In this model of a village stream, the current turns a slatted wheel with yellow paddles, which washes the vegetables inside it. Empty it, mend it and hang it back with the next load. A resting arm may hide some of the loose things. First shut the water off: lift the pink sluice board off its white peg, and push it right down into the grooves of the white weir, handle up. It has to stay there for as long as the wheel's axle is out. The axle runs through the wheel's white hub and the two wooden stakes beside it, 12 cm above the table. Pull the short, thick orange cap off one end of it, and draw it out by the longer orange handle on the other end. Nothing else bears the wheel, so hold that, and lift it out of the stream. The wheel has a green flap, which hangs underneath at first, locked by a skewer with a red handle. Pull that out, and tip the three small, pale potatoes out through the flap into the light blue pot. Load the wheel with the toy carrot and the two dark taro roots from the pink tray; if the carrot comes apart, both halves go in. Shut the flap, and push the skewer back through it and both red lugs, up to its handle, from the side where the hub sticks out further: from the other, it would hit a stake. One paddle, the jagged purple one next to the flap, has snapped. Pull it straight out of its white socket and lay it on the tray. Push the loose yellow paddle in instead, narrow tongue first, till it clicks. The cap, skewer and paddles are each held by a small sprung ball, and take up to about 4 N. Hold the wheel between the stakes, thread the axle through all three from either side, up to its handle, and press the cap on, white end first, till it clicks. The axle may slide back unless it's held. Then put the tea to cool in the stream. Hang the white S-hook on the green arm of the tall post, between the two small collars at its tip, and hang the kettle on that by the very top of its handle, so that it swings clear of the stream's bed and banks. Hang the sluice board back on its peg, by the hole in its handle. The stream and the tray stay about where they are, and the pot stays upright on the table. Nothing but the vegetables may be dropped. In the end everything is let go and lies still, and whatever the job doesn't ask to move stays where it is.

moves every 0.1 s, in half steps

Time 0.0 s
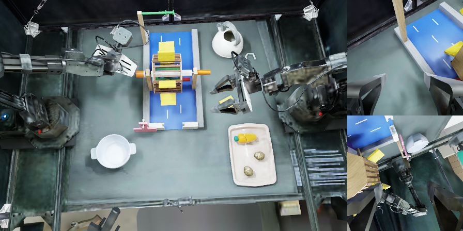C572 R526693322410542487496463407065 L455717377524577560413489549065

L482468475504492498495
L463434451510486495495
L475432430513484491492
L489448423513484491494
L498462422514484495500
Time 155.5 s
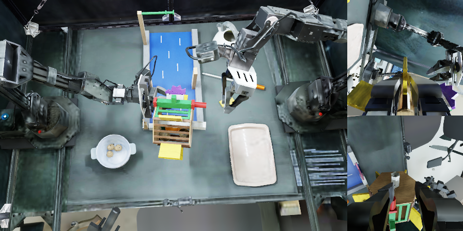C572 R531658303472582449498447415029 L504687320599493492504594466006

R505510484528462506506 L521514512532478506494
R505510486528464506500 L519512509532476506494
R503510488528464506506 L520512507532476506494
R501508490528462506500 L518514503531478508494
R499508492528462504505 L518512503531478510494
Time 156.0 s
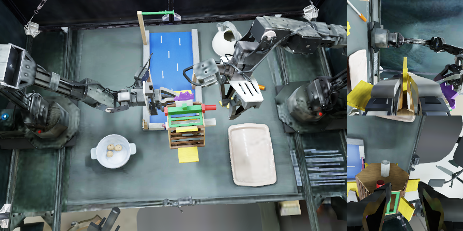C572 R532660302480589460522464409037 L508689324600497507504599490006

R498508494528464504500 L518512501531476510494
R496508494528464504506 L518512497529476510494
R494506496528464504500 L518512495529478510494
R494506496528464504506 L512506495518486507494
R492504497528464504500 L506500494508494503494
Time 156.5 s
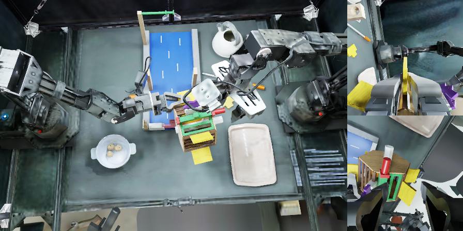C572 R532663302487596475547484413046 L511691325597500524496599512006

R490502497528462504506 L502498494
R488504499528462502500 L502500494
R488502499528464502506 L503500492
R486502501528466502500 L503500490
R486500501528464500506 L503500490
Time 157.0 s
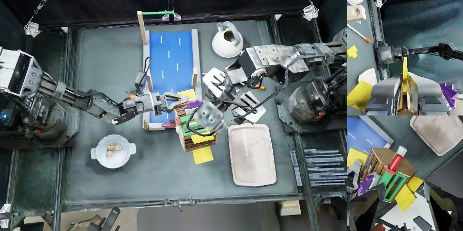C572 R531664303490599492570501429055 L511691325597501526496599513006

R484500501528464500500 L502498494
R482498499528464500505
R482498501528466498500
R482496501528466498500
R480496501528466498500
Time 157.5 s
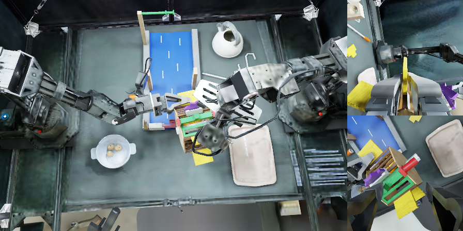C572 R527664305492599512589513456061 L511691324597500525496599514006

R480494499528466496500
R478494498528466496500
R478492496528466494500
R476492496528466494500
R478492496529468492500
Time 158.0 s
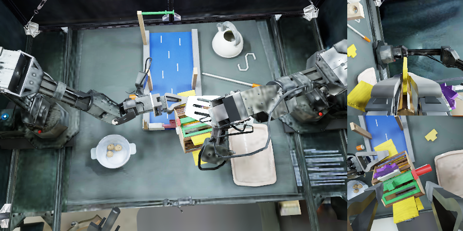C572 R521664305491595530598514485061 L511691324597500525496599514006

R476490494529468492500
R476488494531468492500
R476488492531470492500
R477490490529470490500
R477488490529470490500
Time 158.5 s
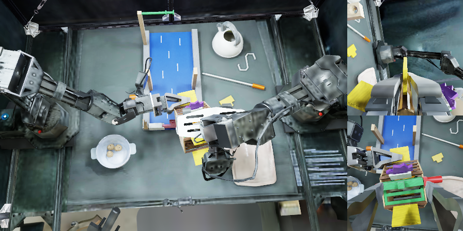C572 R515662305488587547599506513061 L511691324597500525496599514006

R482498497521480493500
R490506503512490497500
R493508508506496498500
R497510508506496498500
R497512510506496498500
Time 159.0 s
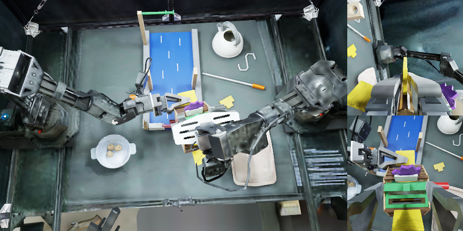C572 R513664305487584552598502521061 L511691324597500525496599514006

R499508512506496498500
R501502514
R503496512
R503492510
R503488508
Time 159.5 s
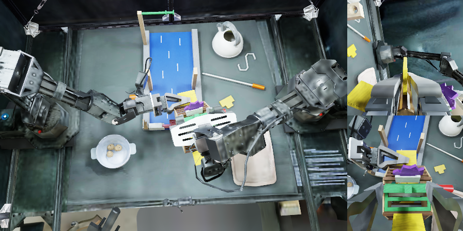C572 R512668305487583554597500524061 L511691324597500525496599514006

R505488510
R505488510
R505486508
R504490506
R502494504
hold
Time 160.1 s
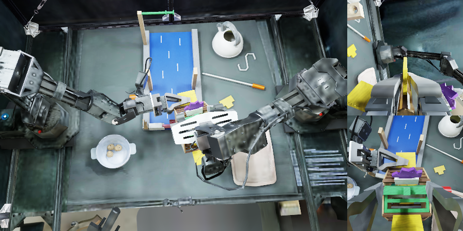C572 R512666306487583554597501523061 L511691324597500525496599514006

hold
hold
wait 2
R504496504
R505492510
R505494510
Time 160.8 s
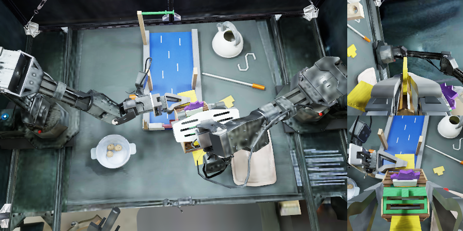C572 R513665308486583554597501523061 L511691324597500525496599514006

R502500506
R497518510
R495534518
R492542526
R492544527
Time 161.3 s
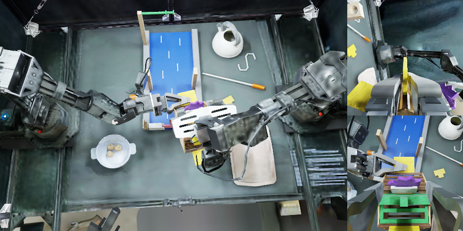C572 R512669311487583554597500524061 L511691324597500525496599514006

R495532518
R498518506
R500508498
R500506496
R502504498500500502479
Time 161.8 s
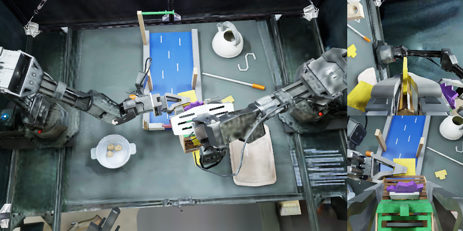C572 R512672313486583554597501523057 L511691324597500525496599514006

R502504498500500502479
R502504496500500500488
R500502498500500500488
R500502498500500500488
R500494506
R497488512
R497480518
R496472522
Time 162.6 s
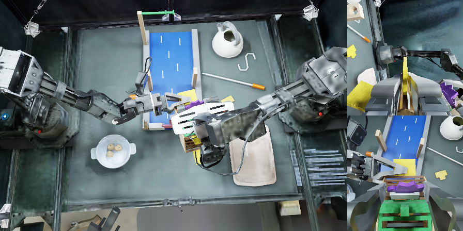C572 R512671314486583554597501524053 L511690325597500525497599514006

R492466526
R492458527 L498504496
R492446531 L498504496
R490440529 L498504496
R491460517
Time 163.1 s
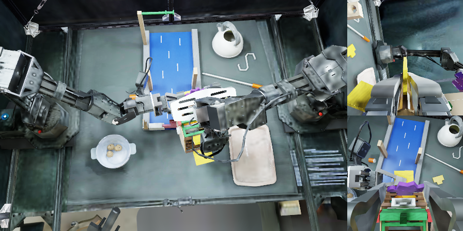C572 R511661319486583554597502523053 L512690324597500525497599513006

R493484508
R492498501
R492500499
R492502499
R492502501
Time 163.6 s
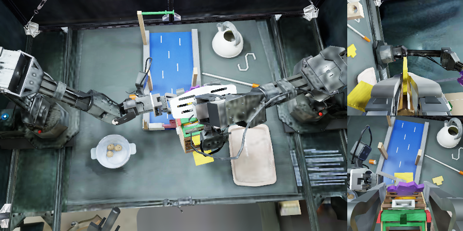C572 R511660319486583554597502523053 L511691324597500525496599514006

R494502502
R496502500
R498500502
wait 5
R527490494494494502490
R555480490488490505490
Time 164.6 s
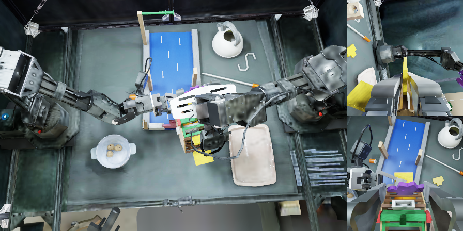C572 R512660320485584552597502525053 L511691324597500525496599514006

R577470483481486509490
R557480484487490507490
R560498478484490505490
R570512473478490502490
R582512472474488504490
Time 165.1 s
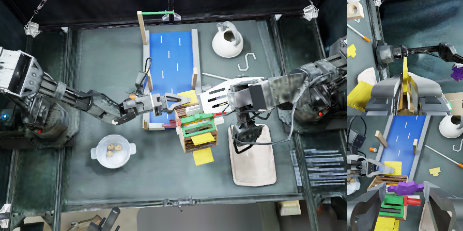C572 R526657317476589539594511531053 L511691324597500525496599514006

R581528468472490502490
R577544465470492498490
R569550467470494496490
R560560468470496494490
R558568470471498492490
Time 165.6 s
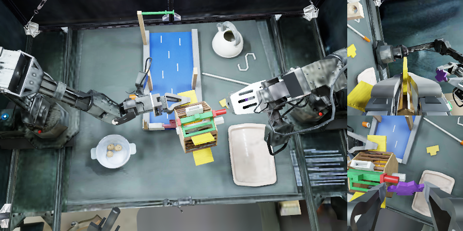C572 R540665311475595517593519532053 L511691324597500525496599514006

R554574472473500490490
R548578477473500488490
R544584479471502486490
R539584481471504486490
R537586483473502484490
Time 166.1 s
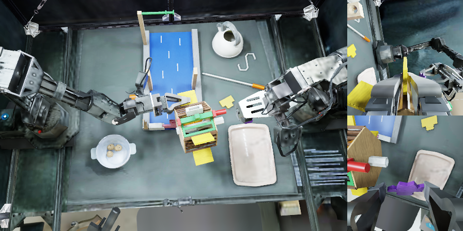C572 R549678307480598498594520528053 L511691324597500525496599514006

R535590482473502484490
R533592482473502484490
R525564488483502487490
R523566488483502485490
R525576488479502484490
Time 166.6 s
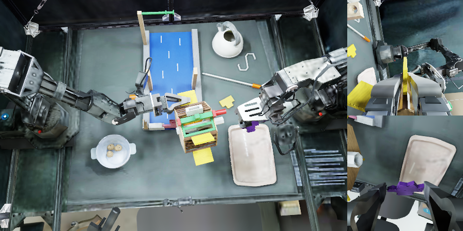C572 R554693305488598482595517526053 L511691324597500525496599514006

R525590488475502482490
R521566491481504485490
R521570491483504483490
R523580490479502480490
R523594490475502478490
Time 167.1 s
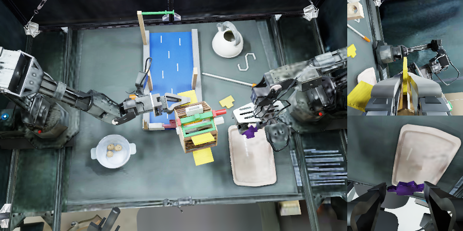C572 R557707303495595468596513524053 L511691324597500525496599514006

R519568493483504483490
R521568493483504483490
R523580490479502480490
R523592494478504476490
R520566495483506481490
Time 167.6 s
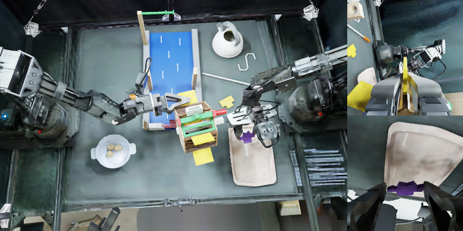C572 R559724303505588454597507523053 L511691324597500525496599514006

R521566493485504483490
R523576492485502483490
R523574494485504483490
R520568495491506485490
R518566495495504488490
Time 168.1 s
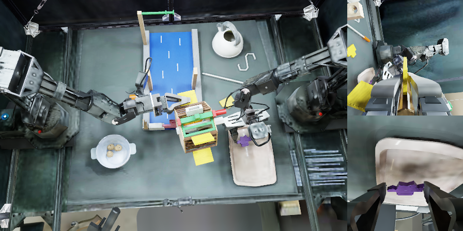C572 R560737302510584447597503523053 L511691324597500525496599514006

R518548495497504490490
R518526495499504492490
R520512495499504492514
R520510495499502492513
R520508495497502492509
